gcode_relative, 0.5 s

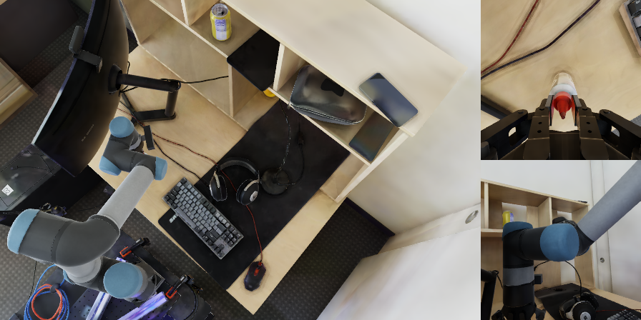R 387 313 131, 1 1 -100, -61 -79 -1, 22. Camera 217 -341 1644, 25 20 -95, 62 -78 0

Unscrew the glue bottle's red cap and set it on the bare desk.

G91 G1 X0.8 Y0.7 Z15.8 A0.0 B0.0 C9.8 S0.0
